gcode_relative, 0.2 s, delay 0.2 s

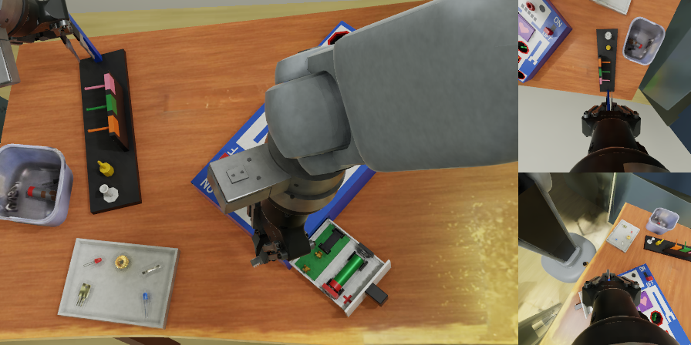R 358 -30 65, -16 35 -92, 87 49 4, 8. L 625 233 131, 40 10 -91, -24 97 0, 16. Camera 152 -199 850, 36 21 -91, 8 -98 -19

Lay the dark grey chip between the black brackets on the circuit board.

T1 G91 G1 X7.4 Y-26.5 Z0.2 A1.2 B-0.2 C7.9 S5.2
T2 G91 G1 X0.0 Y0.0 Z0.0 A0.0 B0.0 C0.0 S16.4
